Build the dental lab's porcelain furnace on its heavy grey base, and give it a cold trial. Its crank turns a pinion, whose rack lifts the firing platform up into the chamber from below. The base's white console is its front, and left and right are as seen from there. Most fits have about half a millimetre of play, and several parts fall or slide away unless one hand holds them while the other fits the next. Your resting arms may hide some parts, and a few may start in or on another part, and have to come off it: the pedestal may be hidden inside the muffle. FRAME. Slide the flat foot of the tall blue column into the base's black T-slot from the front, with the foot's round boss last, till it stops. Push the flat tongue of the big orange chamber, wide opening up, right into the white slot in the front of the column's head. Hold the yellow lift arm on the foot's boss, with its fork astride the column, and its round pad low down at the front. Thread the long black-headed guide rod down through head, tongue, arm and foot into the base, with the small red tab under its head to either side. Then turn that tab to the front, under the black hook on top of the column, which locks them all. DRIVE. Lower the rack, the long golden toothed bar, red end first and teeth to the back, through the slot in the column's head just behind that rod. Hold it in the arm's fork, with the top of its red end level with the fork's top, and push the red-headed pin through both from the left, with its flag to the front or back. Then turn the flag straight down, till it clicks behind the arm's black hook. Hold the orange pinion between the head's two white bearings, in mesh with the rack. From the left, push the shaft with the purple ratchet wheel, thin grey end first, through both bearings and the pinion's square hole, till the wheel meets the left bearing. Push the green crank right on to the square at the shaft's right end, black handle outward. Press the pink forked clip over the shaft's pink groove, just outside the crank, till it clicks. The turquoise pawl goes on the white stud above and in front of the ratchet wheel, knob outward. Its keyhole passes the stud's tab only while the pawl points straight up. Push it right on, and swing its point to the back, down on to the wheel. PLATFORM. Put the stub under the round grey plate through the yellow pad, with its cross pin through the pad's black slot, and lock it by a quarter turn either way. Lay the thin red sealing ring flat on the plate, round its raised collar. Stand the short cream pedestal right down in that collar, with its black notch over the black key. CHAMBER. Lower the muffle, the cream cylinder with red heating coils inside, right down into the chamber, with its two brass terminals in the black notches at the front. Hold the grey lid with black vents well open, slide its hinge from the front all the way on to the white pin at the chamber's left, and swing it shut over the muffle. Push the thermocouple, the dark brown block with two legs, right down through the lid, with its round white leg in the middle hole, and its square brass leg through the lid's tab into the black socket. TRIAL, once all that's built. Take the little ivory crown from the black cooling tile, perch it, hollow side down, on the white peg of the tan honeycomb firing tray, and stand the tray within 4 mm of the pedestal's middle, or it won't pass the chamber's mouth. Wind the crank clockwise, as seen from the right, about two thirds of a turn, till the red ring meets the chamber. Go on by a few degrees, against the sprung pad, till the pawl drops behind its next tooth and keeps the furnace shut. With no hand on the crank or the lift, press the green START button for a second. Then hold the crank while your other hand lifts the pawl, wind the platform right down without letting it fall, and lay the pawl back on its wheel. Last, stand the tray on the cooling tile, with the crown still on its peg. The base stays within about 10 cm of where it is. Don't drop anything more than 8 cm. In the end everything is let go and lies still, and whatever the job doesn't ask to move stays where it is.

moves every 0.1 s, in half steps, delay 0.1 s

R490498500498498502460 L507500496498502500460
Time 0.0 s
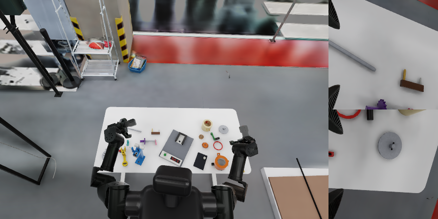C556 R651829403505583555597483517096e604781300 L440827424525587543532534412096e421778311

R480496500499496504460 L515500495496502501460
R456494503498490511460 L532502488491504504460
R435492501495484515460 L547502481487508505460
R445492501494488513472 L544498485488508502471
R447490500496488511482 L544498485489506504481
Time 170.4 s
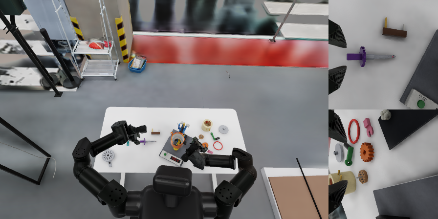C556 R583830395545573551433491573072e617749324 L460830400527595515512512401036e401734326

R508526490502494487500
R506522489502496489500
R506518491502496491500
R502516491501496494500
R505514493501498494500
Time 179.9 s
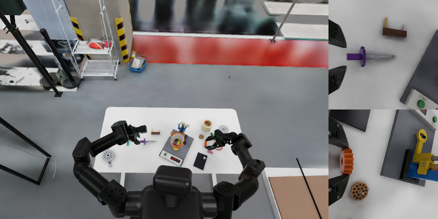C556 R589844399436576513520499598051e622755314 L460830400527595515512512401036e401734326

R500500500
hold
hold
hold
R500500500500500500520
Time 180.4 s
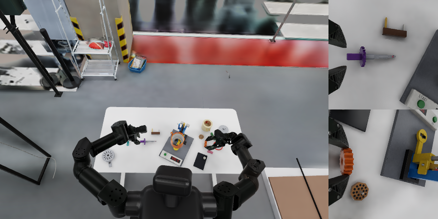C556 R589844398436576513520500598051e622755314 L460830400527595515512512401036e401734326

R500500500500500500520
R500500500500500500517
R500498500500500500508
hold
hold
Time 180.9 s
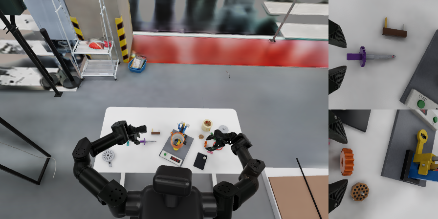C556 R589844398437576513520500598070e622755314 L460830400527595515512512401036e401734326

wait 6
R506492499
R514484497
R527462495502496500500
R537444493502494498500
R522450500506484491500
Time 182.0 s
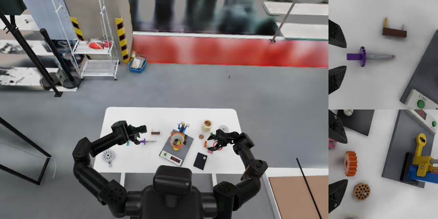C556 R592841397437576512518500598070e624754313 L460830400527595515512512401036e401734326

R500468502509474484500
R484480501509468484500
R484484501509468484500
R486488501509468482500
R486490501509466482500
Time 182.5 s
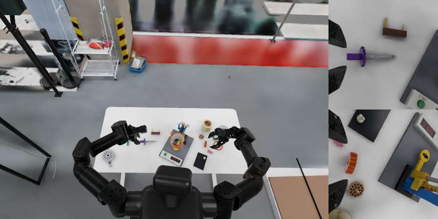C556 R593832397446584503493492599070e625748315 L460830400527595515512512401036e401734326

R488492502509466484500
R491492504509468484500
R497494505509468484500
R497494505509468486500
R499494504507468486500
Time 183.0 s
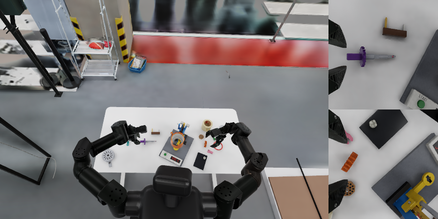C556 R592830397460592497462487592070e623746320 L460830400527595515512512401036e401734326

R500496502507466486500
R499496506508466488500
R501496506508466490500
R500494508508466490500e474502523
R500494508508468488500e474500523
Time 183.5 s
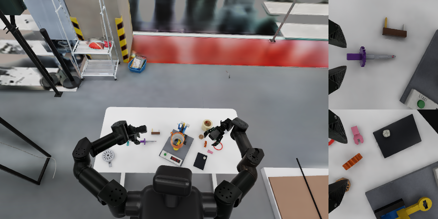C556 R592829397471595493437486576070e618745325 L460830400527595515512512401036e401734326

R494494509508468490500
R498494509508466490500
R498492509506466489500
R496490509506466489500
R492488512506466489500
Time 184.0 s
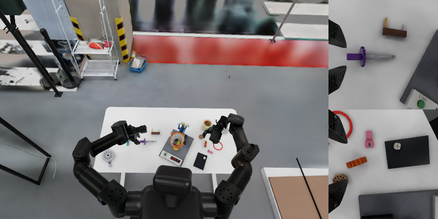C556 R593828399483598493416490553070e611743332 L460830400527595515512512401036e401734326

R494488511506466487500
R493486514504466487500
R493486514504466487500
R492488512502480491500
R495494505502494498500
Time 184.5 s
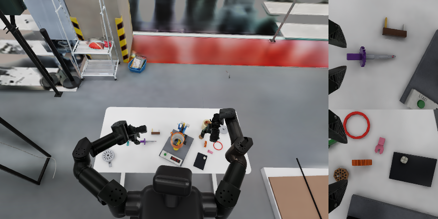C556 R592825401497600494403499522070e602737340 L460830400527595515512512401036e401734326

hold
hold
hold
hold
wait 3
R498508500500500500467
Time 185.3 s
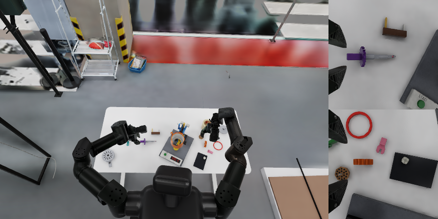C556 R592825402498600494402499521070e601737340 L460830400527595515512512401036e401734326

R498516498500500500467
R498528498498500500475
R499538496498498500491e478502511
R499534496
R504526499
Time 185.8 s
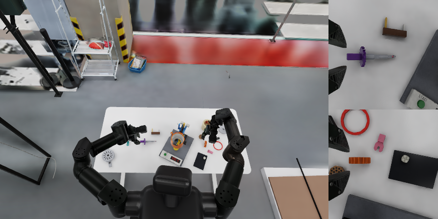C556 R591831401497600494402498521038e598738341 L460830400527595515512512401036e401734326

R502522500
R500514500
R500512498
R502514498
R502516498
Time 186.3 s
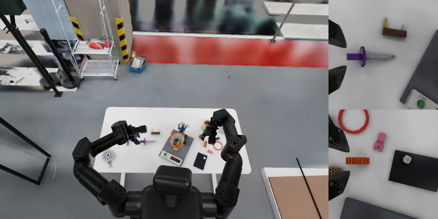C556 R591835401497600494402499520038e596738342 L460830400527595515512512401036e401734326

R502516498
R502516498
R502512498
R502506498
hold
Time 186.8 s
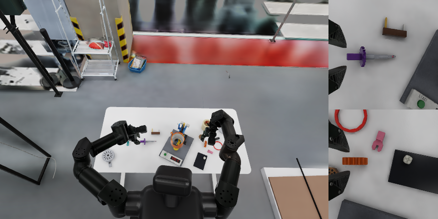C556 R591838401497600494402499520038e594739343 L460830400527595515512512401036e401734326

hold
hold
R502502500500500500462
R502500500500500500462
R500500500500500500473
R500500500500500500486
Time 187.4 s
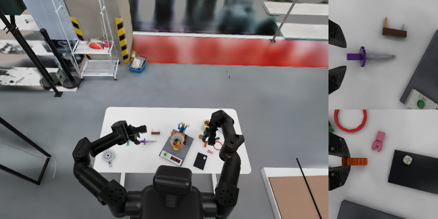C556 R591839401497600494402499520015e594739343 L460830400527595515512512401036e401734326

R500500500500500500486
R500500500500500500486
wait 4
R500488500
R500478500
R495448507502500500490
R492424510502498500490
R472414532508494498490
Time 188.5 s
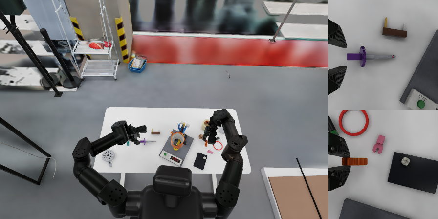C556 R591832401500600493402501520015e597738342 L460830400527595515512512401036e401734326

R459410551513490493490
R442410558515492493490
R440412557515496493490
R441412552513504495490
R443408552511510496490
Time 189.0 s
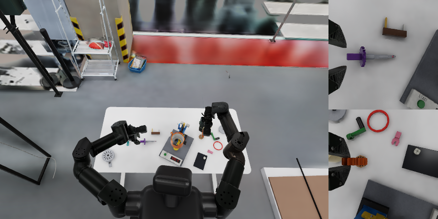C556 R581811412507600503402506517015e598731343 L460830400527595515512512401036e401734326

R447408551512518498490
R445406554512524500490
R440408547511524502490
R430410540509522504490
R422416528507518507490
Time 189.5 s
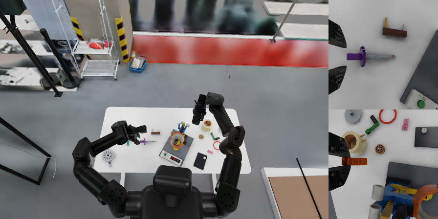C556 R568788424510599510407506536015e591724346 L460830400527595515512512401036e401734326

R414420517506516509490
R435460503504510507490e494476501
R460496494e512486498
R490514490
R491512494
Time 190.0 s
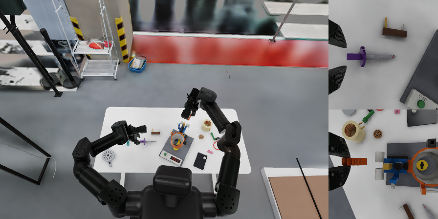C556 R553778426507599512411501546015e587719348 L460830400527595515512512401036e401734326

R489510494500502502490
R491512494
R491510494e509490496
R491510494e510486498
R495504497
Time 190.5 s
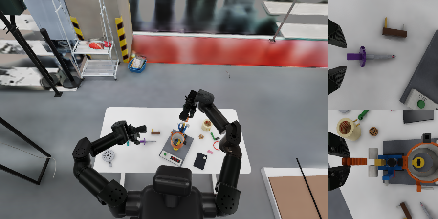C556 R550781424506599511412500547015e589720347 L460830400527595515512512401036e401734326

hold
hold
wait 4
R500504498500502502490
R497508495
R499508494
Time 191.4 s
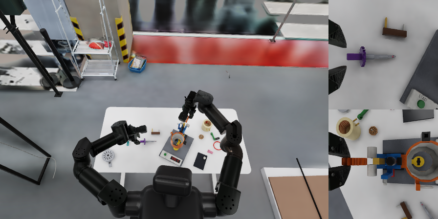C556 R549782424506599512412499547015e590719347 L460830400527595515512512401036e401734326

R499510494
R499510496
R499512496e504492499
R499514494e504490499
R501514494
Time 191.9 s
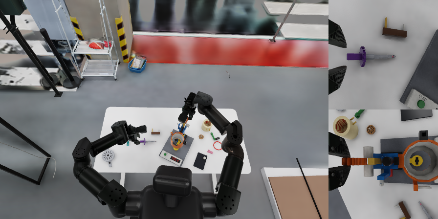C556 R549784423505599512412499548015e592719346 L460830400527595515512512401036e401734326

R497512495
R497510496
R499512496
R499516494
R497514495
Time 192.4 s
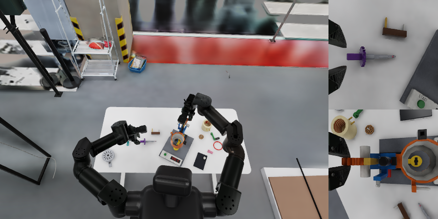C556 R548786422506599512412499548015e593719346 L460830400527595515512512401036e401734326

R497514495
R497514495
R499514494
R499512496e502494500
R497512496e502494500
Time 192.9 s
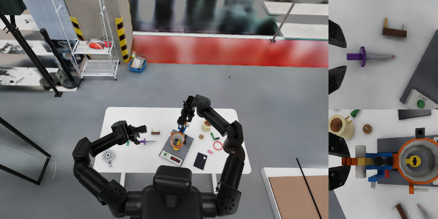C556 R548789421505599512412499548015e594720346 L460830400527595515512512401036e401734326

R500504498
hold
R497502495
R494502489
R494502491
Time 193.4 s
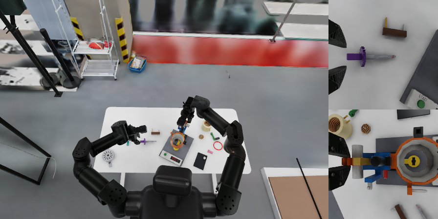C556 R547791420506599512412499548015e594719345 L460830400527595515512512401036e401734326

R499502494
hold
hold
hold
hold
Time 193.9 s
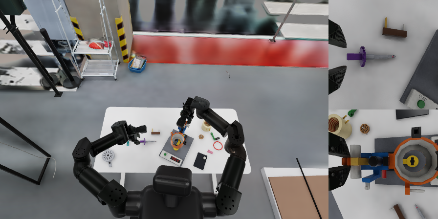C556 R547791419506599512412499548015e595719345 L460830400527595515512512401036e401734326

L504516501
L509534504
L511542504
L509536502
L507528503
L504524501
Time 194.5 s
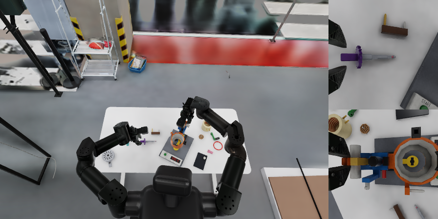C556 R547791419506599512412499548015e595719345 L462837401527595515512512401036e404737328

L502520502
L502518502
L502516502
L502516500
L502516502
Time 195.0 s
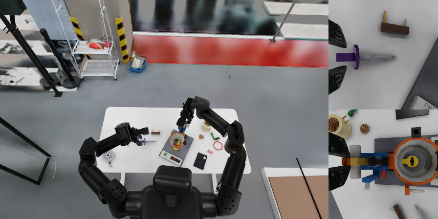C556 R547791419506599512412499548015e595719345 L463841402527595515512512401036e406739329

L502510502
L500506500
hold
hold
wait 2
L500500500500500502463
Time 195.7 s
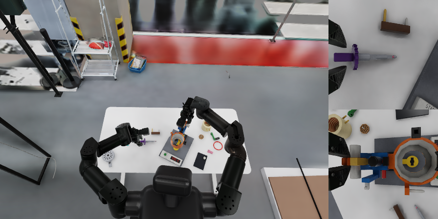C556 R547791419506599512412499548015e595719345 L464843402527595515512512401036e407740330

L500500500500500502463
L502500500500500500472
L500498500502500500485
L500498500502500500485
L500500498500500500485
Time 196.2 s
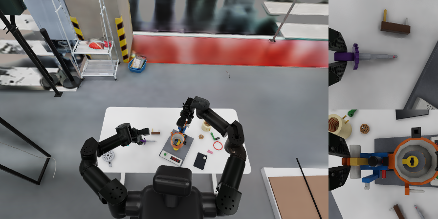C556 R547791419506599512412499548015e595719345 L464843402526595515512512401016e407740330

hold
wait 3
L500490500
L500478500
L506452509504502499490
L514432518509506496490
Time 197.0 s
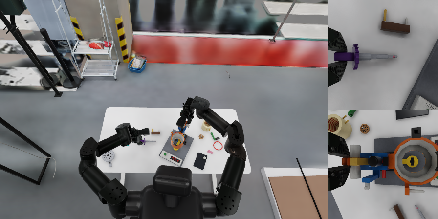C556 R547791419506599512412499548015e595719345 L463840401526595515512512401016e406739329

L534440536521512492490
L544460548529518490490
L552474545528520488490
L551478541526518487490
L549474541526516487490
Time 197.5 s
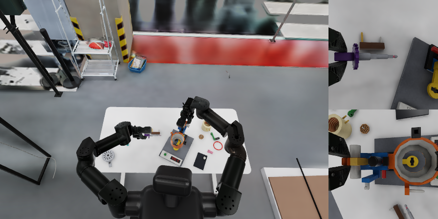C556 R547791419506599512412499548015e595719345 L474829411537588530500532405016e404737328

L549468541526516487490
L531478524517510493490
L526472528517510493490
L539454541524516489490
L540444549528518488490e509514502
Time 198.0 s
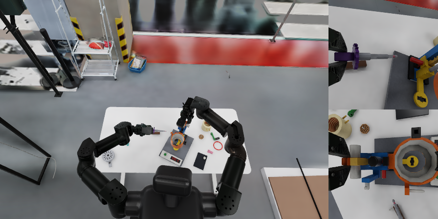C556 R547791419506599512412499548015e595719345 L484821420549577541492550414016e405739328

L539444545529518490490e511516504
L540454539526520489490
L543458534526522489490
L536464536526518489490
L534466536526518489490
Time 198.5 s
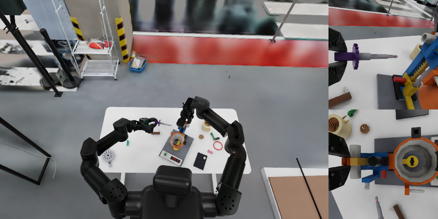C556 R547791419506599512412499548015e595719345 L495808430565560547484572432016e408742331

L526466538529518490490
L519462543531516490490
L516462540529514490490
L515462534529514492490
L523474514519510494490
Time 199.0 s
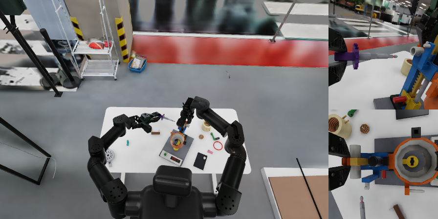C556 R547791419506599512412499548015e595719345 L501800438576542549482587454016e416744336

L525486501507504496490
L527492493
L523492493504502499490
L519494494
L517494495504502497490
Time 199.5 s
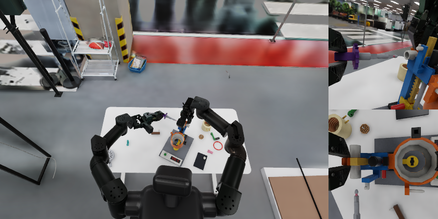C556 R547791419506599512412499548015e595719345 L507796439580535549482591464016e419745338

L515494495
L515496495
L515494495502502500490
L509496496
L506496499
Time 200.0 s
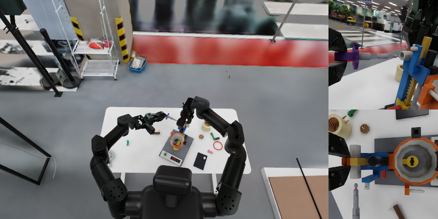C556 R547791419506599512412499548015e595719345 L510796437581534549482592465016e419745337

L502496500
hold
hold
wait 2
L506498499
L511498496
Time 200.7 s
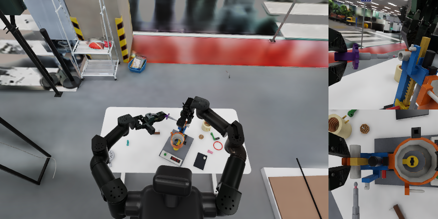C556 R547791419506599512412499548015e595719345 L511796437581534548482592465016e419745337

L513500493
L509502492
L507502495
L507500495
L509500494
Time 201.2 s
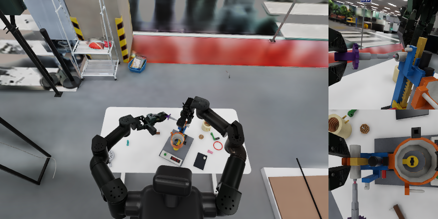C556 R547791419506599512412499548015e595719345 L513795436581533549483592466016e419745337

L511502494
L511502492
L507502495
L509502494
L511502494
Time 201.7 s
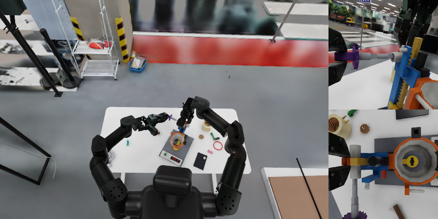C556 R547791419506599512412499548015e595719345 L516795435581533549483592466016e419746337

L515502491
L507502495
L507502495
L511502494
L509502494
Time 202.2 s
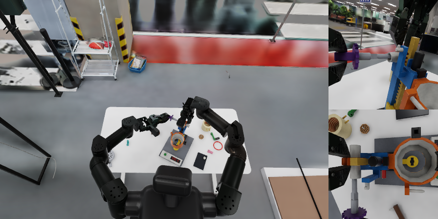C556 R547791419506599512412499548015e595719345 L518795434581533549483592466016e419746337

L507502495
L507502495
L509502494
L509502494
L511502492
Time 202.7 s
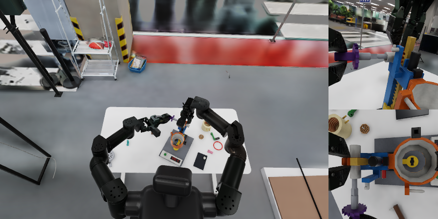C556 R547791419506599512412499548015e595719345 L520795433581533549483592466016e419746337

L515502491
L511502494
L509502494
L509502494
L511502492
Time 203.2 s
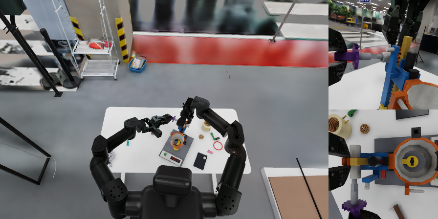C556 R547791419506599512412499548015e595719345 L522795431581533549483592466016e419746337

L511502494
L513502491
L515502491
L515500491
L511502494
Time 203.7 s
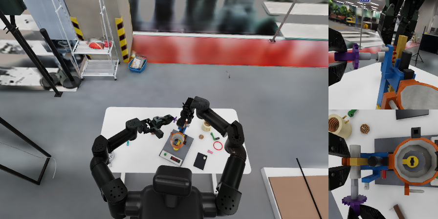C556 R547791419506599512412499548015e595719345 L525795430581533549483592466016e419747337

L507502495
L505500495
L505500495
L505500497
L504500497
L504500497
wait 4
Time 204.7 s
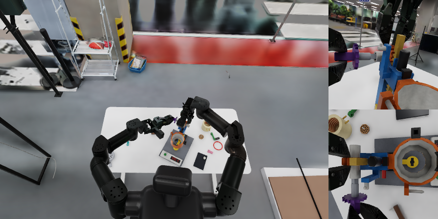C556 R547791419506599512412499548015e595719345 L526795429581533549483592466016e419747337

hold
hold
R500500500500500500514
R500500500500500500512
R500500500500500500510
hold
